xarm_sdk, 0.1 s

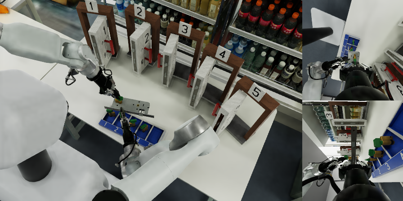R 403 55 137, 71 71 -1, -1 -1 -100, 20. L 433 84 184, 15 -45 -88, 94 34 -1, 9. Camera -13 -343 1179, 44 25 -86, 50 -87 0
right.set_servo_cartesian([403.0, 55.5, 137.2, -90.7, 0.2, -44.9])
right.set_gripper_position(189)
left.set_servo_cartesian([432.8, 83.9, 183.8, -179.1, 28.4, 110.5])
left.set_gripper_position(85)

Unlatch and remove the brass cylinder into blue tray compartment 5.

right.set_servo_cartesian([402.9, 55.8, 137.5, -90.7, 0.1, -44.9])
right.set_gripper_position(0)
left.set_servo_cartesian([433.0, 83.1, 193.5, -179.4, 28.8, 110.2])
left.set_gripper_position(0)
